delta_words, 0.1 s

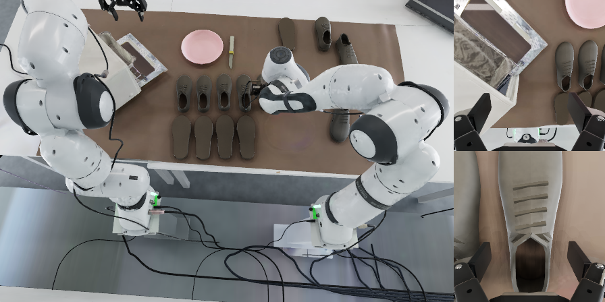R 171 1058 629, 0 99 14, 100 0 1, 84. L -343 753 758, 3 100 -8, 100 -3 -7, 88. Camera 1085, 0 94 33, 100 0 0

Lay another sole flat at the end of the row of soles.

R right 12 up 42 away 26 tipaway 0 open 1 L open 1
